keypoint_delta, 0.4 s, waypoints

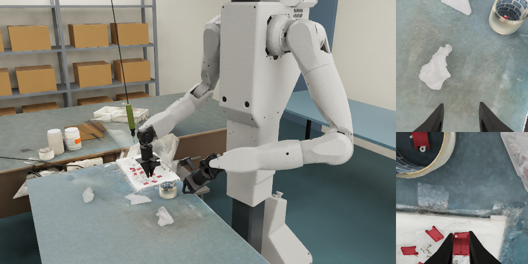R -244 803 1571, 7 100 -3, -84 4 -54, 16. L -45 722 1282, -52 75 42, 64 1 77, 34. Base. Head -55 55. Camera 882, 0 34 94, 100 0 0

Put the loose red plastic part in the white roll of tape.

R571500464494499474523497489 L500500500503500504497500497 B500500500
